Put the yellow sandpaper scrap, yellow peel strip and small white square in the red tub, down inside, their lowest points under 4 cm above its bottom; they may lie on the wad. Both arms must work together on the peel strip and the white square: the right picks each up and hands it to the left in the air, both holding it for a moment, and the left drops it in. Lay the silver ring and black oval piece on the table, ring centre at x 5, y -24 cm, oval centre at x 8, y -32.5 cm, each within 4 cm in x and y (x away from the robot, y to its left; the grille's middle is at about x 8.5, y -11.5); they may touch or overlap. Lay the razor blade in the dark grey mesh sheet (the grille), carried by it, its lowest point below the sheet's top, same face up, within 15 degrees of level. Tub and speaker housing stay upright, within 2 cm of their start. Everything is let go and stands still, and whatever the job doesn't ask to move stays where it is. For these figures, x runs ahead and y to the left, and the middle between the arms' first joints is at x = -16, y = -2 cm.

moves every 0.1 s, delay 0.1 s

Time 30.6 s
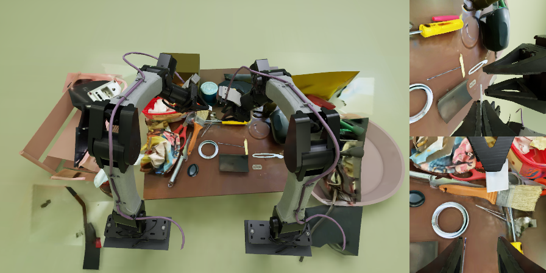C562 R520681360437578504516508598029 L504674369579561502561423481001

R524521493486533483500 L469524517523518529500
R525523495484537482500 L467525519525518531500
R525526495484539481500 L465525521524520533500
R525528494483540481500 L464523523523521534500
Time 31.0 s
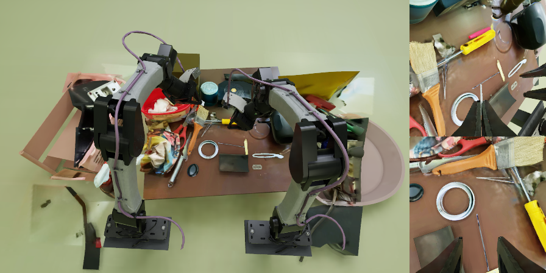C562 R526687356453588507549520585029 L496680377560580509573451452001

R526527494487542483500 L465522525520524535500
R526526495492544484500 L465522524517526536500
R527525495497545485500 L465522523515527536500
R526522498500546485500 L467522520513528537500
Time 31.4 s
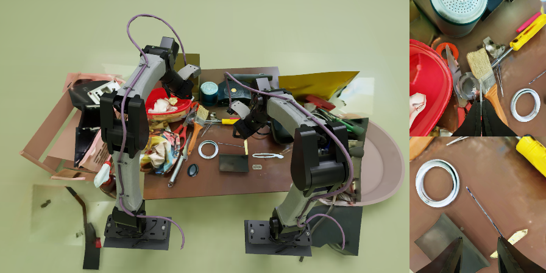C562 R534697351471595509581519555029 L486685388535592516568487428001

R526521501502546485500 L470518516511525533500
R526521503502546485500 L473515515509522530500
R523519504503542486500 L479510510507516523500
R521517505503538488500 L484507508505512517500
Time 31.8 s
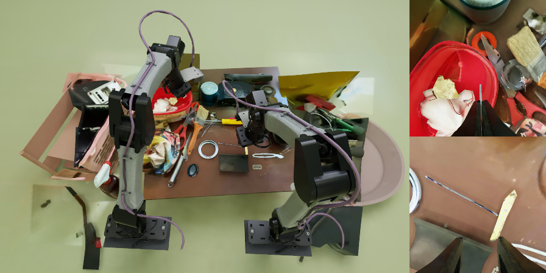C562 R540704348489598514598508517029 L479689392514597520552510415001

R516519506504527491500 L490504504503507511500
R513522507504518493500 L494504502501504507500
R509525506504510495500 L498503501501502504500
R506525507503505495500 L500503501
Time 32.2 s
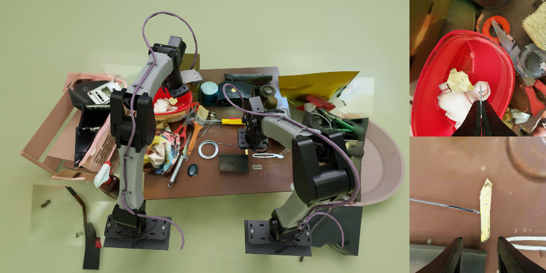C562 R544709348496599516600504499029 L477689393508597521547515413001

R504519507503503496500 L501502500
R503512508503501496500 L501502500
R502507507503500497500 L501502499
R502507505502500496500 L500502499
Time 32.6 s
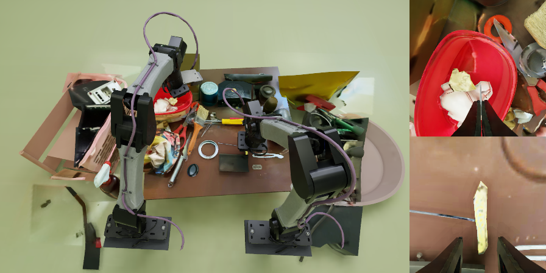C562 R544711349497598518600504498029 L477689393507597522546516413001

R503507504501500496500 L500502499
R503507503501500496500 L500502499
R503506502500500497500 L500503498
R502504501 L500503498
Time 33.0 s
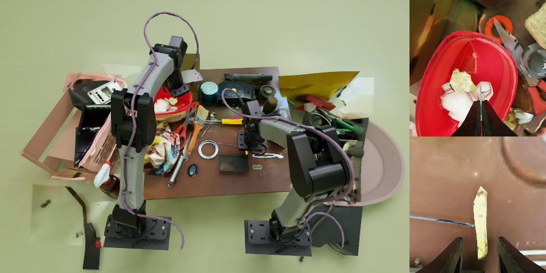C562 R544712350499598518600502498029 L477689394507597523546517413001

R501502501 L500502498
hold
hold
hold
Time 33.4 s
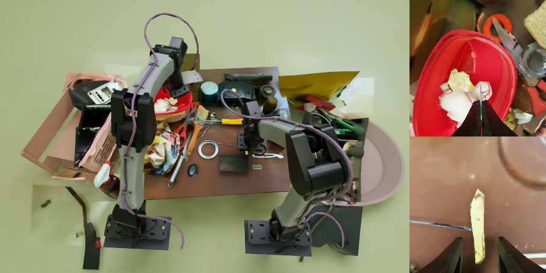C562 R545713350500598519600500498029 L477690393507597522546516413001

hold
R499505499 L500509502500499500507
R498509499500498500500 L501518504
R499511497 L502532507
R499510497 L502541511
R500506498 L502537510
